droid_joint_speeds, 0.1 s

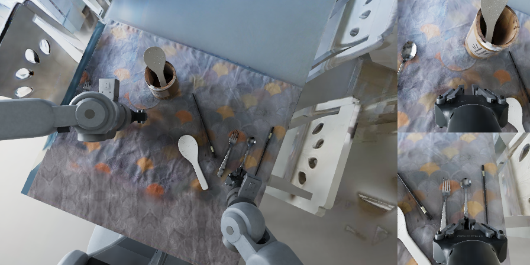R joints 4 30 -77 111 117 -15 50, 457 -252 27, 43 0 -90, 0 -100 0, 11. L joints -11 -48 72 -97 -156 7 -61, 499 110 65, 22 -8 -97, 30 -94 15, 19. Camera 419 -117 893, 12 5 -99, 36 -93 0

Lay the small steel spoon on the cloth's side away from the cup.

[-0.03, 0.02, 0.00, -0.02, -0.04, 0.04, -0.01, 1.00, 0.14, -0.71, -0.15, 0.33, -0.17, -0.83, -0.21, 0.81]
